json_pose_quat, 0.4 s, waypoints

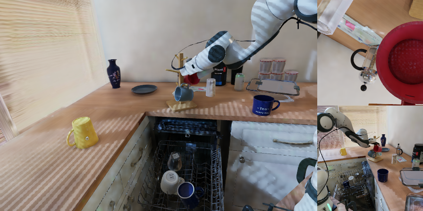R 733 -105 244, 86 -37 -35, 26 91 -33, 32. Camera -60 605 478, 79 -46 -40, -53 -85 -7
{"arm": {"position": [0.733, -0.105, 0.244], "rotation": [0.529, 0.020, 0.821, -0.213], "gripper": 0.032}}

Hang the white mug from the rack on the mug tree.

{"arm": {"position": [0.679, -0.078, 0.261], "rotation": [0.530, 0.031, 0.821, -0.210], "gripper": 0.046}}
